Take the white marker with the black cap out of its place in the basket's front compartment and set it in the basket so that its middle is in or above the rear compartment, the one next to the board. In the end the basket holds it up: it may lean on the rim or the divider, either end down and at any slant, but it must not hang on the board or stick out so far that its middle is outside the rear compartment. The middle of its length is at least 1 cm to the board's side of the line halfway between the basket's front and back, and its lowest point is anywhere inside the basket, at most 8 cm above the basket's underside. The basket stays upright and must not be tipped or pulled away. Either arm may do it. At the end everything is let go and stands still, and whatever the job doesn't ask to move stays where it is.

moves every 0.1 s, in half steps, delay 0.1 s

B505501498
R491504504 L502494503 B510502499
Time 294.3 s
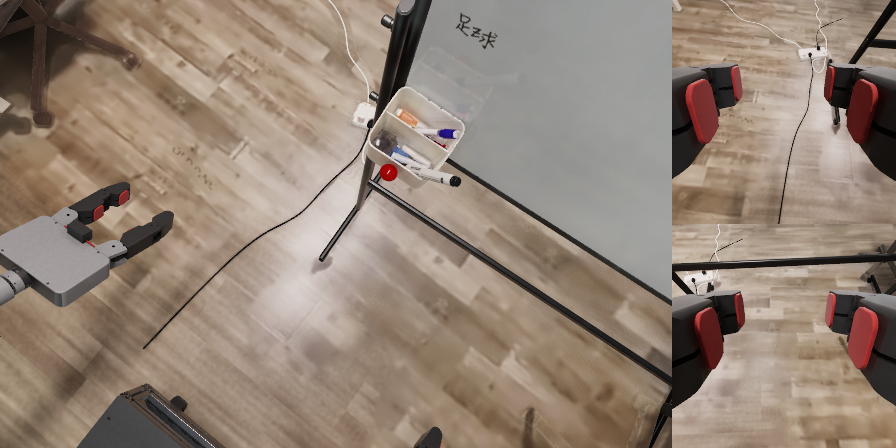C580 R563736175546570555578498437106e479675055 L393750305543567560583498444106e301676185 E500532

R492504503 L502494503 B515503500
R494502502 L502496503 B518504500
R497502502 L502498503 B519505500
L501498502 B519505500
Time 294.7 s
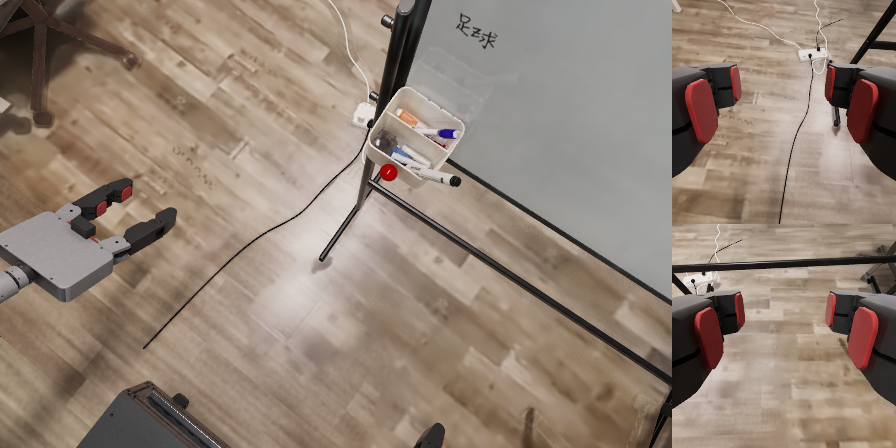C580 R565736178546570555578498437106e481675057 L395750307543567560582498443106e302676188 E500532

L503498500 B519505500
B519506500
B520506500
B520506500
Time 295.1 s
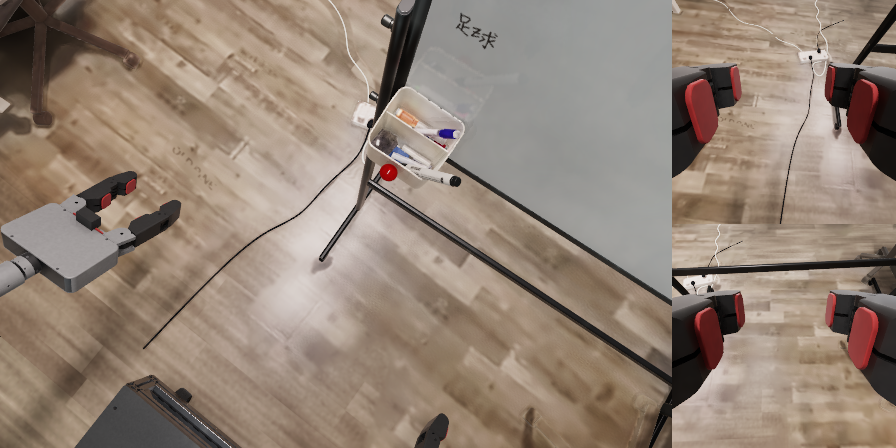C580 R567736182546570555578498437106e483675062 L397750312543567560582498443106e304676192 E500532

B520506500
B520505500
B520505500
B519505500
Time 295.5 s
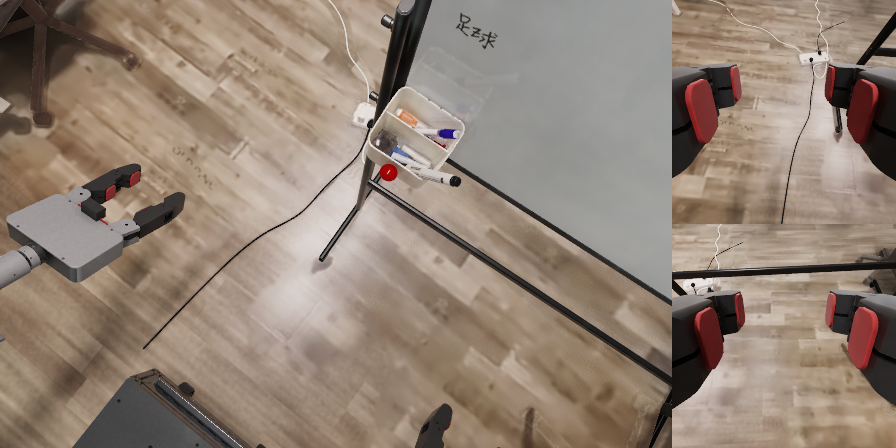C580 R569736187546570555578498437106e485675066 L399750316543567560582498443106e306676197 E500532

B519506500
B519506500
B519506500
B520506500
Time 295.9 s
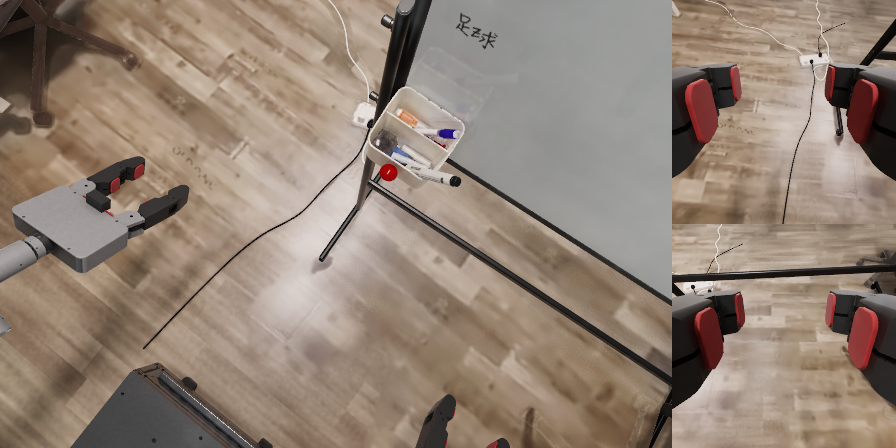C580 R571736191546570555578498437106e487675071 L401750321543567560582498443106e308676201 E500532

B520506500
B520506500
B520506500
B520505500
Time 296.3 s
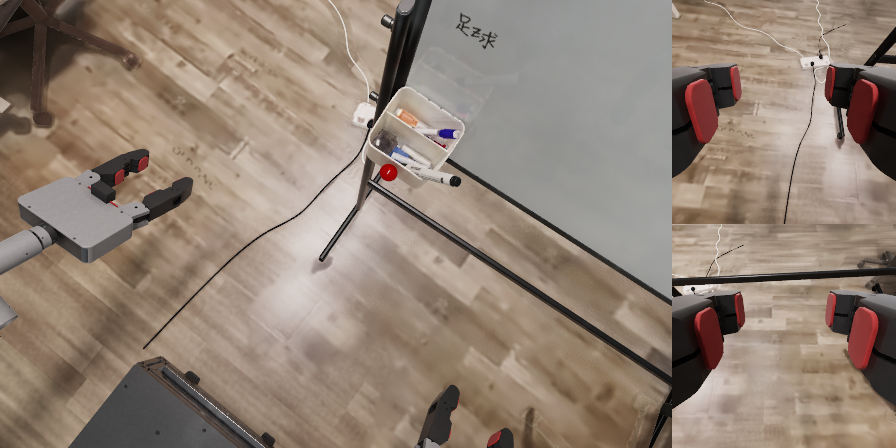C580 R573736196546570555578498437106e489675075 L403750325543567560582498443106e310676206 E500532

B519505500
B519505500
B519506500
B519506500
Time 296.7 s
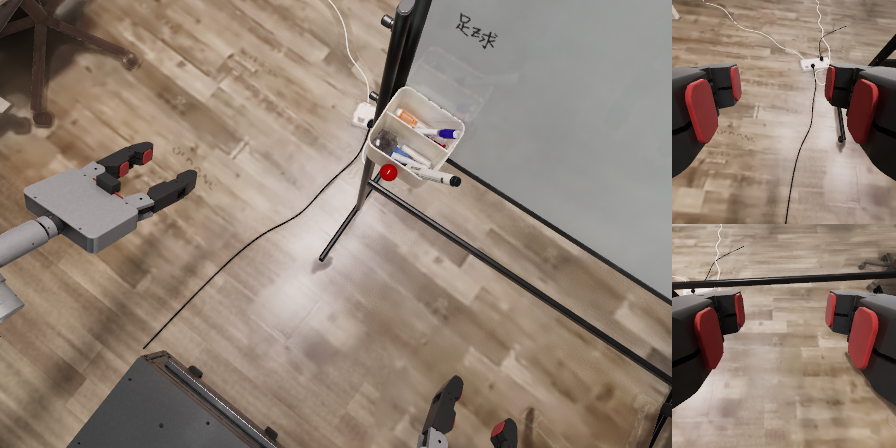C580 R575736200546570555578498437106e491675080 L405750330543567560582498443106e312676210 E500532

B520506500
B520506500
B520506500
B520505500
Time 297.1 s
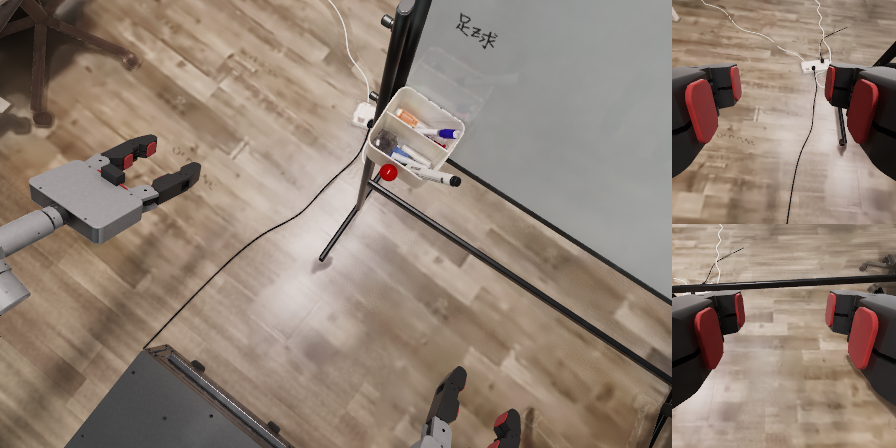C580 R577736205546570555578498437106e493675084 L407750334543567560582498443106e314676215 E500532

B520505500
B519505500
B519506500
B519506500
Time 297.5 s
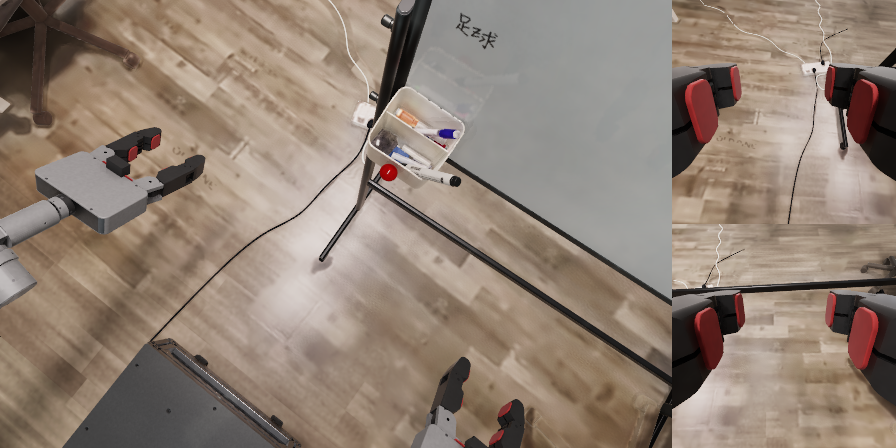C580 R579736209546570555578498437106e495675089 L409750339543567560582498443106e316676219 E500532

B519506500
B520506500
B520506500
B520506500
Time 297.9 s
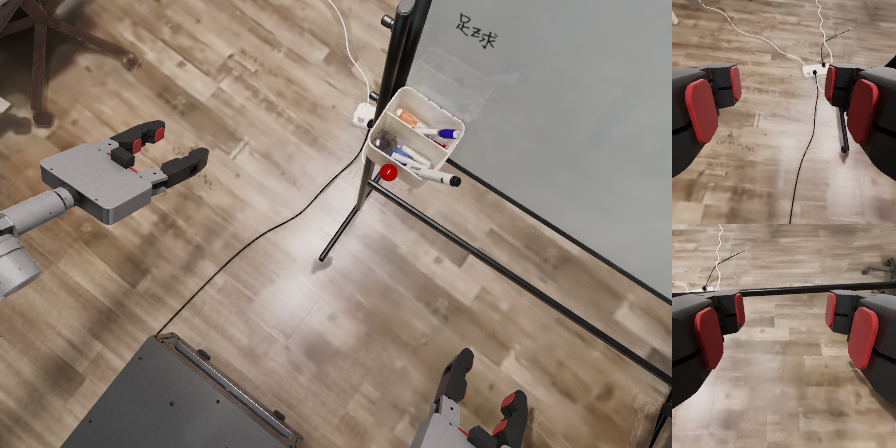C580 R581736214546570555578498437106e497675093 L411750343543567560582498443106e318676224 E500532

B520505500
B520505500
B519505500
B519506500
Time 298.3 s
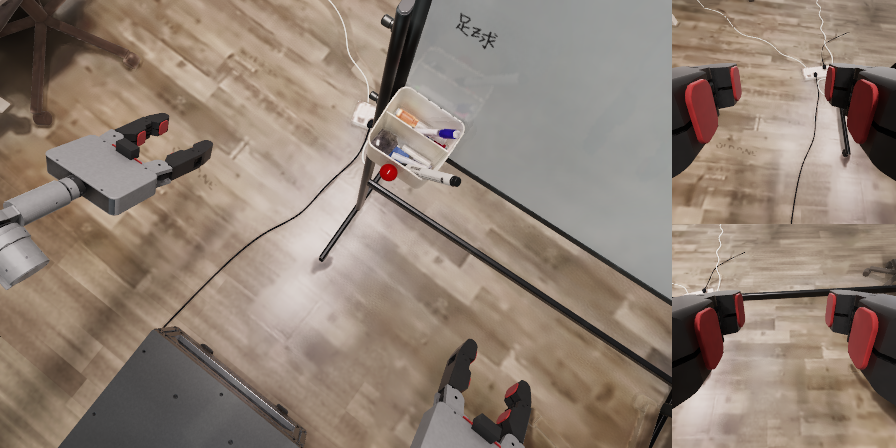C580 R583736218546570555578498437106e499675098 L413750348543567560582498443106e320676228 E500532

B519506500
B519506500
B520506500
B520506500
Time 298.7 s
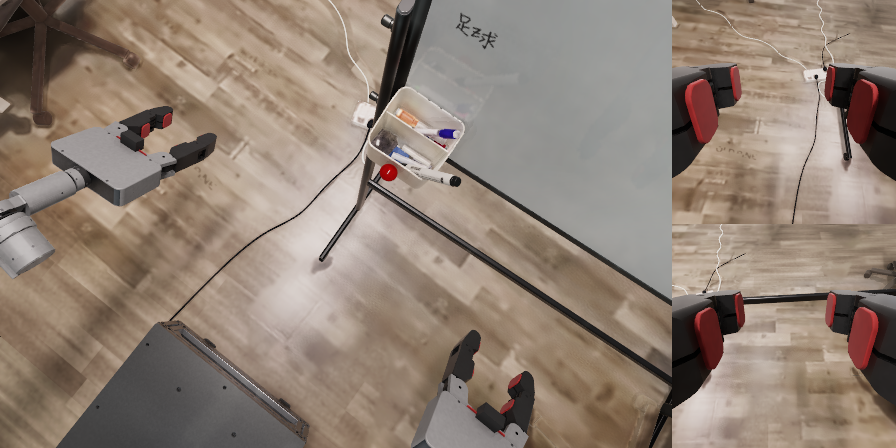C580 R585736223546570555578498437106e501675102 L415750352543567560582498443106e322676233 E500532

B520505500
B520505500
B519505500
B519506500
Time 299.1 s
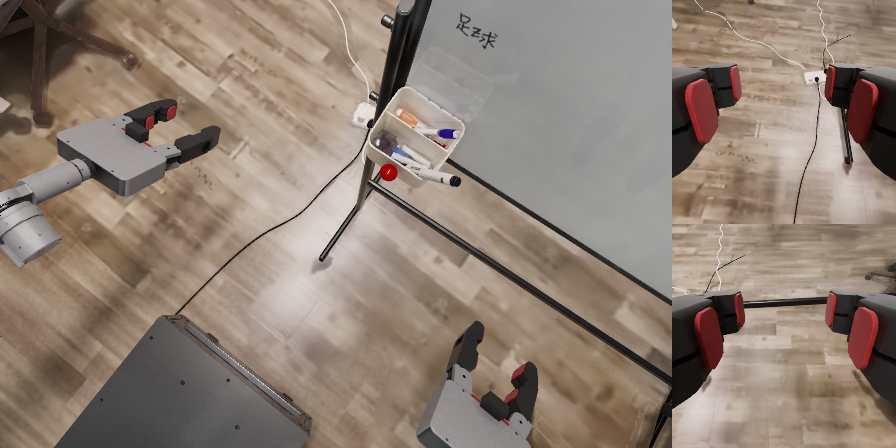C580 R587736227546570555578498437106e503675107 L417750357543567560582498443106e324676237 E500532

B514505500
B510504500
B506503500
hold
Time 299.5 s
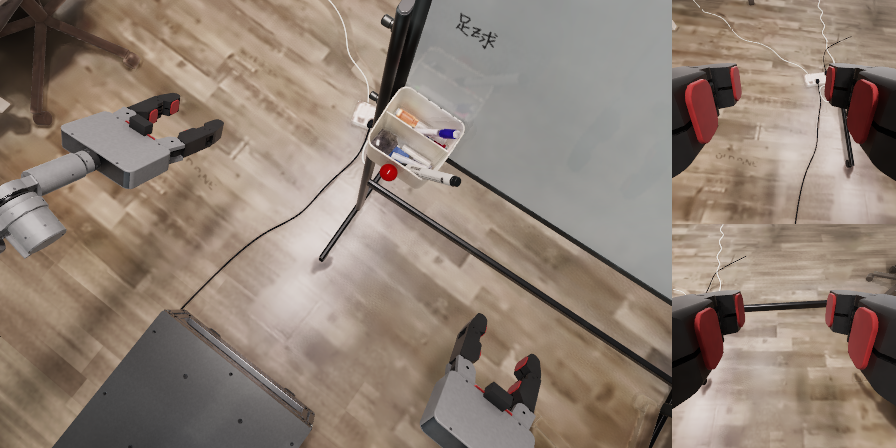C580 R588736231546570555578498437106e504675110 L418750360543567560582498443106e326676240 E500532

hold
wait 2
R487478512504500505500
R476456525509498508500
R465432541512496513500e546490498
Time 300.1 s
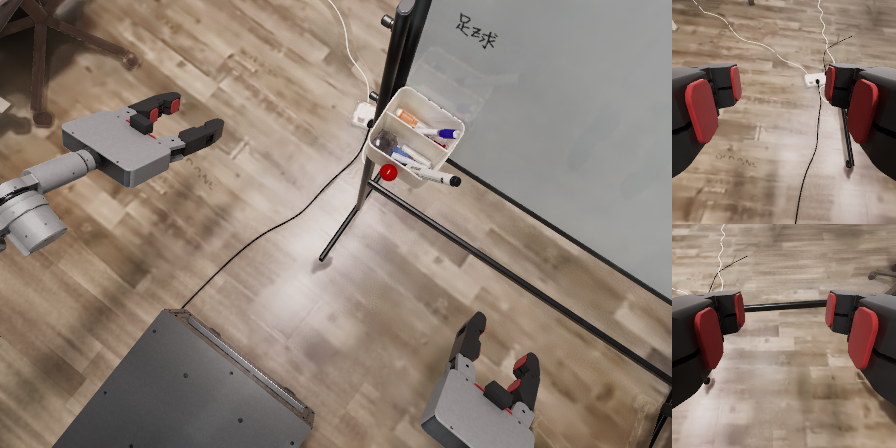C580 R587734232544570556578501437106e506674111 L419750360543567560582498443106e326676241 E500532

R458418551515496516500e560484500
R456410552516496515500
R455412553516496515500
R453412554515496516500e542484523
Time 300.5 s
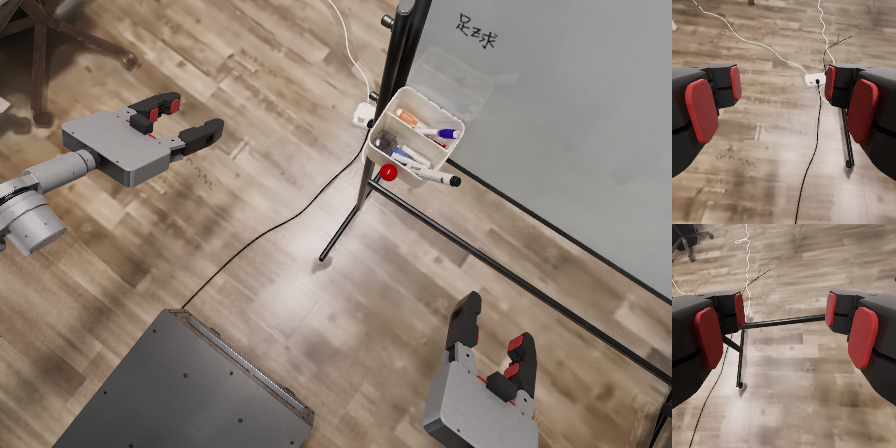C580 R578716243535568565579516440106e514672113 L419750360543567560582498443106e326676241 E500532

R453410554515496516500e546482526
R455410553516496515500
R455412553517496517500
R453410554517496517500
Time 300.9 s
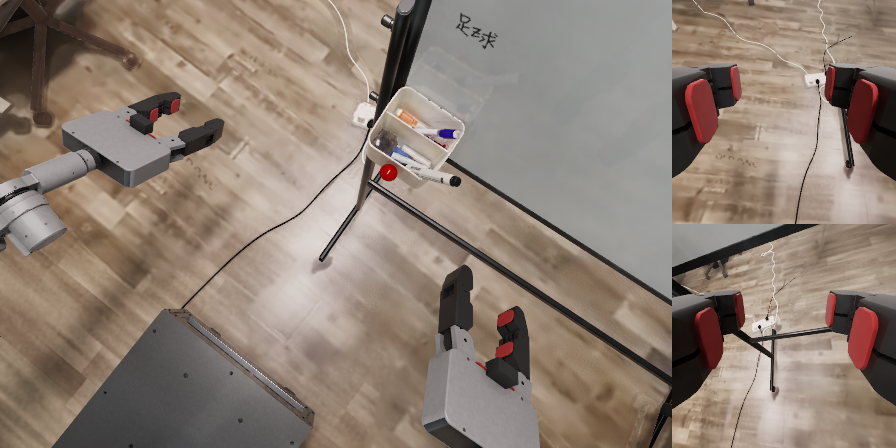C580 R568698254525563573577532446106e520669120 L419750360543567560582498443106e326676241 E500532

R453410554516496515500
R453410555515496516500
R453410555516496518500
R453408555517496517500
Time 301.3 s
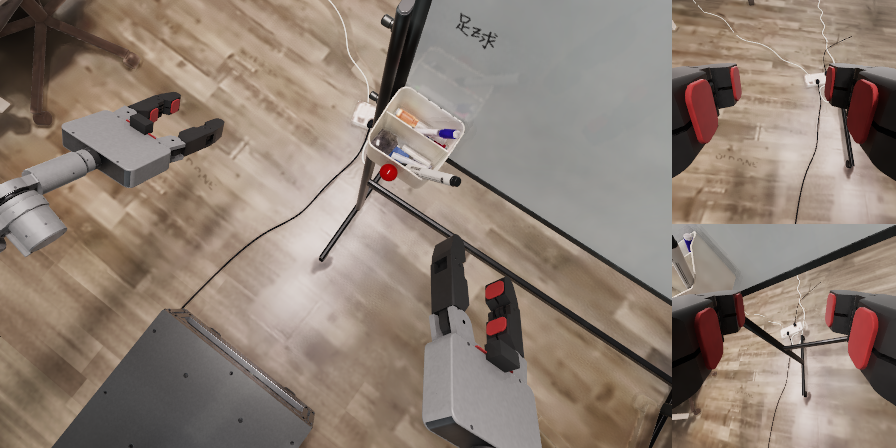C580 R559680266516557581574547452106e523666130 L419750360543567560582498443106e326676241 E500532

R453410555516496515500
R453410555516496515500
R453408555517496517500
R462428543514496515500
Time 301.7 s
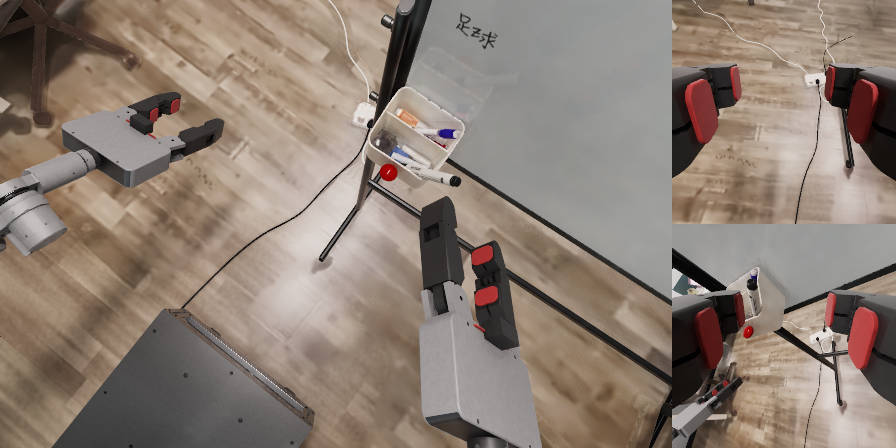C580 R549661277507548588569561461106e523663139 L419750360543567560582498443106e326676241 E500532

R472448533510498510500
R487474517504498505500
R495492504
hold
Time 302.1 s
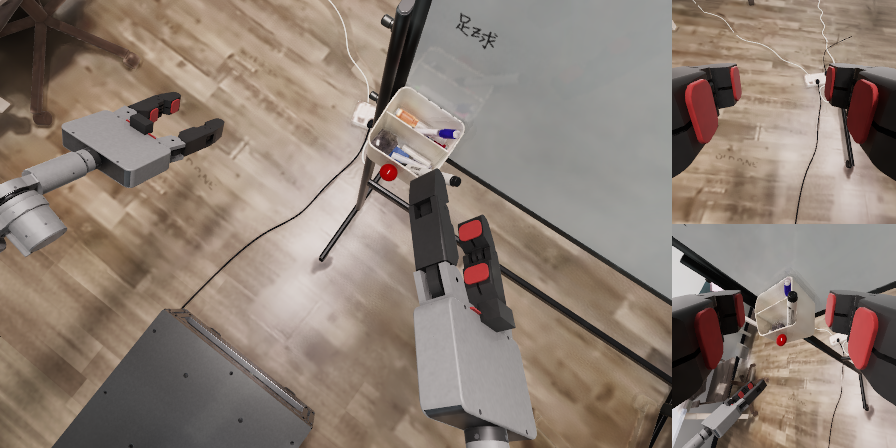C580 R543652283502543590565568466106e523661145 L419750360543567560582498443106e326676241 E500532

hold
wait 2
R500508510
R501516519
R502518523500502497500
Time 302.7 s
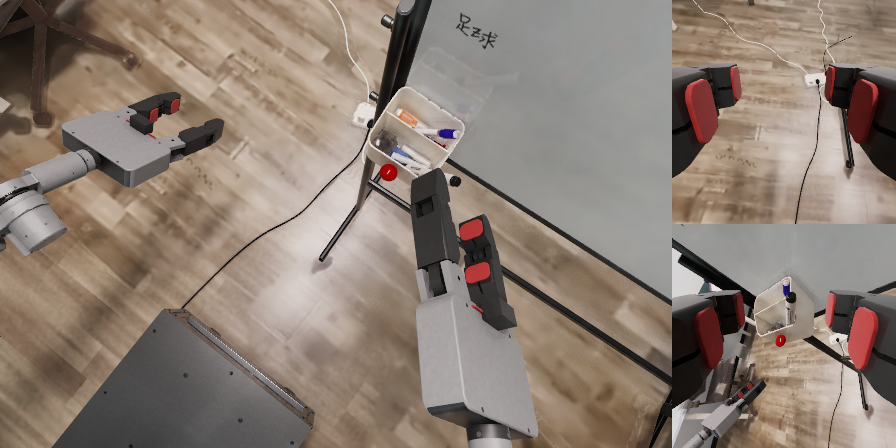C580 R545653284503543590565568466106e523661145 L419750360543567560582498443106e326676241 E500532

R502516523
R501518522
R501516522
R502516523
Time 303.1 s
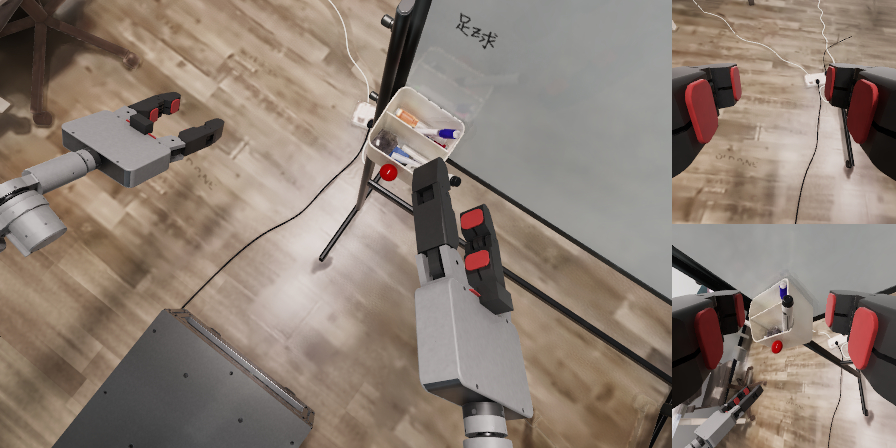C580 R545656288504543590565567465106e521661146 L419750360543567560582498443106e326676241 E500532

R502516523
R501516522499500498500
R500512517
R500510517e510496500
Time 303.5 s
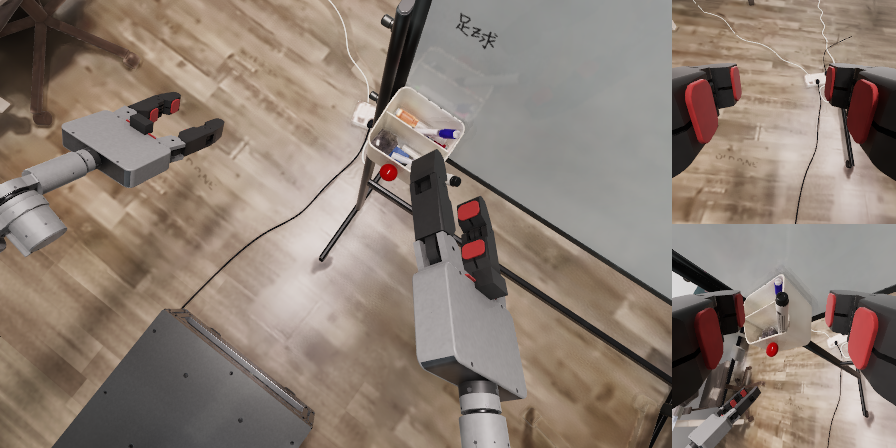C580 R546660292504544590566567464106e521661147 L419750360543567560582498443106e326676241 E500532

R501508519e512494499
R499506516
R500502507500500500460
R500500503500500500460
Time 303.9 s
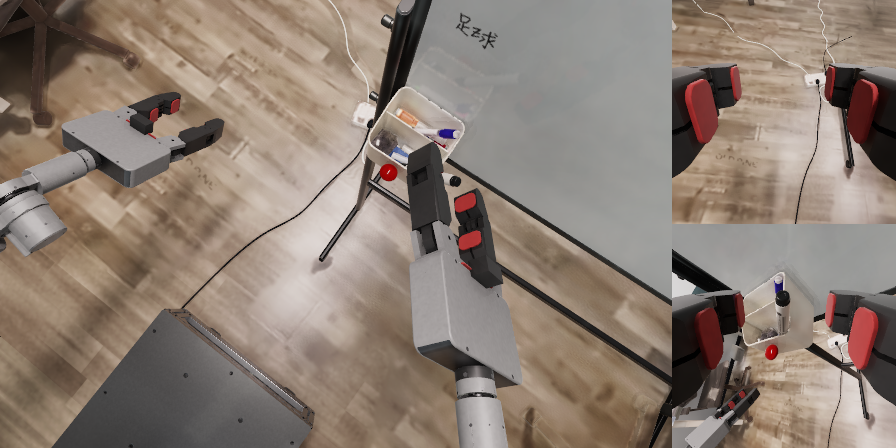C580 R545662296504544590566566465075e521660147 L419750360543567560582498443106e326676241 E500532

R501500502500500500460
R500500500500500500460
R500500500500500500485
R500500500500500500487
